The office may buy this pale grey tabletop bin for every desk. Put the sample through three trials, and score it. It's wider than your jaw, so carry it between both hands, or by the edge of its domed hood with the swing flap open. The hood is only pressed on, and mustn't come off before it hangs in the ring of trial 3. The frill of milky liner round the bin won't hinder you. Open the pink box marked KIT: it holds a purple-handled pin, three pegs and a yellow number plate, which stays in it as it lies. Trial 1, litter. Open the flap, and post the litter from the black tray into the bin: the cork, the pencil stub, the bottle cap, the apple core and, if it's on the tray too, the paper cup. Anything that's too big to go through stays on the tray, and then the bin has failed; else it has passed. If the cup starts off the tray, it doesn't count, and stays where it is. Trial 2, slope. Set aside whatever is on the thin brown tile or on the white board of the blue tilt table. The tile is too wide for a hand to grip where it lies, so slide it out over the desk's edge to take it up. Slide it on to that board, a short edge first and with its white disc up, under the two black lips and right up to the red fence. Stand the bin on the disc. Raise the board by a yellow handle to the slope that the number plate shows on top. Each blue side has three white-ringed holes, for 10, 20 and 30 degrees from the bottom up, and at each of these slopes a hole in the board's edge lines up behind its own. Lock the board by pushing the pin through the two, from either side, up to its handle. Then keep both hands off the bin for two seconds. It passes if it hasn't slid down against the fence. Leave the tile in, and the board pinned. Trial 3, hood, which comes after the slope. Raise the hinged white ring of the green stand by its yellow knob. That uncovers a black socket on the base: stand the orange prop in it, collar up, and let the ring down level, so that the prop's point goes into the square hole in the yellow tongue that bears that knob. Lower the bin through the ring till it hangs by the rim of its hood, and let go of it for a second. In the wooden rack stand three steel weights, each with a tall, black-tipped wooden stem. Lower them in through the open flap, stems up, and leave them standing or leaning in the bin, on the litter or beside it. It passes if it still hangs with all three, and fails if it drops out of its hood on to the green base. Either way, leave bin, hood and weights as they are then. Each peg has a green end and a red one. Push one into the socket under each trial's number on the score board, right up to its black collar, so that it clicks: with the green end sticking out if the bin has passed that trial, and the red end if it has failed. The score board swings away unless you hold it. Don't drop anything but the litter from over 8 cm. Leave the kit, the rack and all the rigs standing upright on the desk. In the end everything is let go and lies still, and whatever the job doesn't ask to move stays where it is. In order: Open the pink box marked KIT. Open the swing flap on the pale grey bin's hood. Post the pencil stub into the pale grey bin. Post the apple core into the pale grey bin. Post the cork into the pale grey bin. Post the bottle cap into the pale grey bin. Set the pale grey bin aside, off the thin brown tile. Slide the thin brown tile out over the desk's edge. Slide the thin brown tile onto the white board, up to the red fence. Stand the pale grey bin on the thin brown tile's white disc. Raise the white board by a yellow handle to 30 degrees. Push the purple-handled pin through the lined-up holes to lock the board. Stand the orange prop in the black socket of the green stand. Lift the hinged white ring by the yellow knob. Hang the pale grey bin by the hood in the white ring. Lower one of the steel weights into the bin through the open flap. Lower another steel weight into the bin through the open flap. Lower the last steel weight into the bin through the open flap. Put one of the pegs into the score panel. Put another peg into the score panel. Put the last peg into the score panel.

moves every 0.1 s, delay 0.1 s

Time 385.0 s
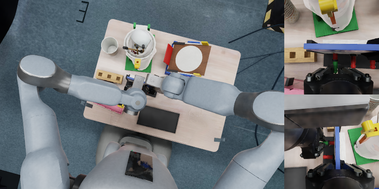C587 R502756276464593511529500596008e587622244 L486768272497598522595509471011e408658272

R498503491 L502498507498504488490
R498503491 L501497506497502495490
R498503491 L501496505497500501490
R498503491 L502497506501498507490
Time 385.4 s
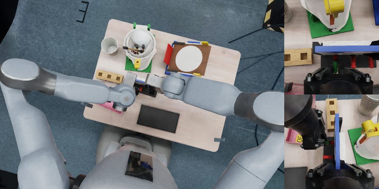C587 R502756276464593511529500596008e587622243 L486768273506598518595499468011e401656270

R498503492 L502498505504496511490
R498503492 L502498505504498507490
R498503492 L501498505504500502490e510494506
R499502494 L501499504e505491505
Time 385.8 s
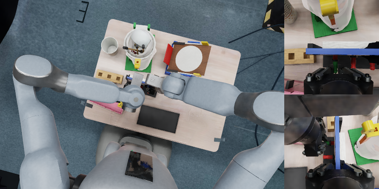C587 R501756276464593511529500596008e587622243 L486768273495598521595511471011e409657273

R499502495 L501499502501501500490
R500502497499500500493 L500499501
R501502499500500499493 L500500500
R500502499
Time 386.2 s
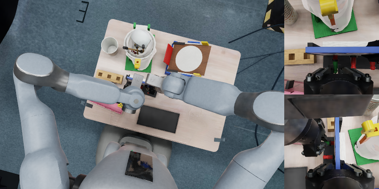C587 R501756276464593510529501596008e587622243 L486768273495598522595511471011e410655275

R500502498 Le503494503
R500502498 Le503494503
R500501498
R500501498
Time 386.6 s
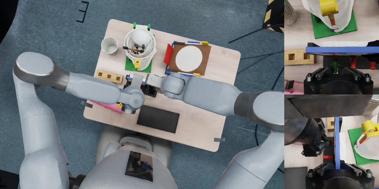C587 R502756276464593511529500596008e587622244 L486768273496597522595511471011e409654274

R500502498
R500502498
R500502498
R500501498
R500501498
R500502498
R500502498
R500502498
R500502497 L501499500497500493490
R500502497 L501499500495500487490
R499502494498499500493 L502499502496500485490
R498503491 L502498503497500486490
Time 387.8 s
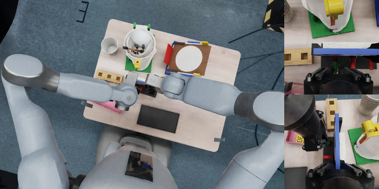C587 R502756276464593511529500596008e587622244 L487768273510598517595496470011e401652271

R497503490497499500493 L502498503497500487490
R497503488497499501493 L502498504496500488490
R497503488497499501493 L502498506500499497490
R496503488497499500493 L503499509504499505490
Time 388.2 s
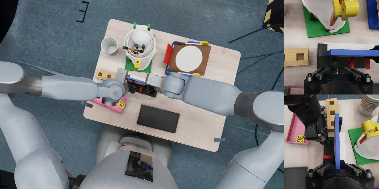C587 R501756276464593510529501596008e587622244 L487768274523597513594482471011e391650266

R496503488497499500493 L504499510502500500490
R496503488497499501493 L504499511500500493490
R496503487497499501493 L504498512502499499490
R496503486497499501493 L504498513504499507490
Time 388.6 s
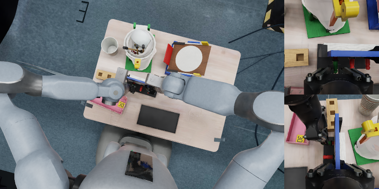C587 R502756276464593510529501596008e587622243 L487768274522597513594483471011e391650266

R496503486497499501493 L504498512503500501490
R496503487497499500493 L504498511500499493490
R496503489 L503499508500499496490
R497503492498499500493 L502499506502500501490e501505499
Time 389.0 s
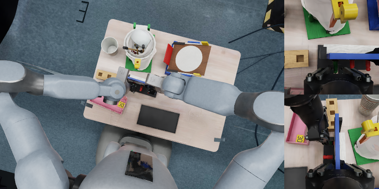C587 R502757276464593510529501596008e587622243 L487768275522597513594483471011e392650267

R498502493 L502499506502500502490e503506501
R499502495499499500493 L501500504
R499502497 L501500503
R500501499500500500493 L501500502
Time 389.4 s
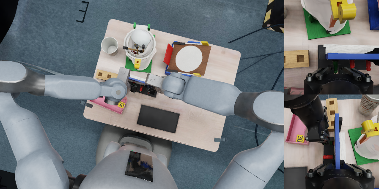C587 R502757276464593510529501596008e587622243 L487768275520597513594485470011e393651267

L501500502
R500501498 L501500502
R500501498 L501500502
R500501498 L501500502
